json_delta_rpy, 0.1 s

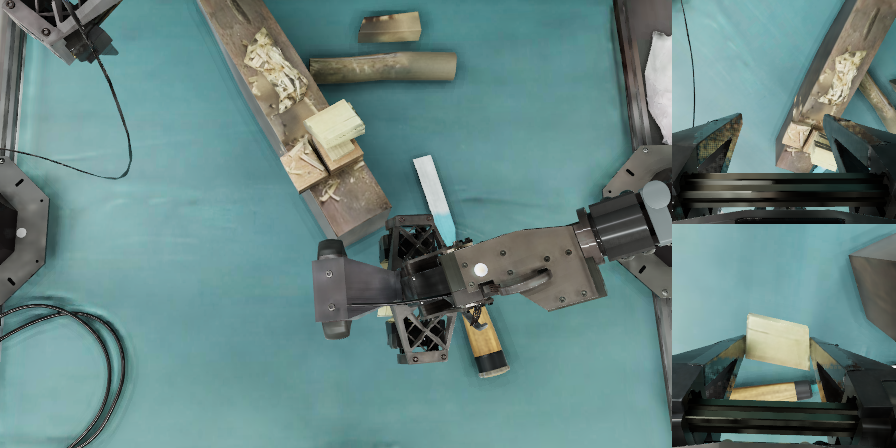R -97 -77 101, 0 18 -98, 100 5 1, 48. L 123 159 345, 8 10 -99, 78 -62 0, 62. Camera -148 1 797, 19 -1 -98, -2 -100 1

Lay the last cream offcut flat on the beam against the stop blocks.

{"right": {"position": {"x": 7.5, "y": 3.0, "z": 5.5}, "rotation": {"roll": -0.2, "pitch": 0.0, "yaw": -4.3}, "grip": 0.06}, "left": {"grip": 1.00}}
